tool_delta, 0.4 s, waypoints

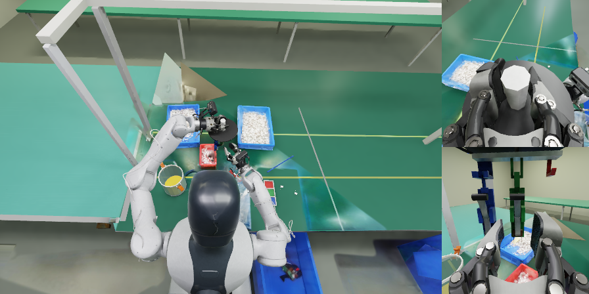R 62 970 641, -60 -39 70, 76 0 65, 37. L 46 815 682, 95 21 25, 25 0 -97, 27. Camera 1408, 2 84 55, 100 -2 0

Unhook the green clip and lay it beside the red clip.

R488499531500500500501 L500500500500500500473
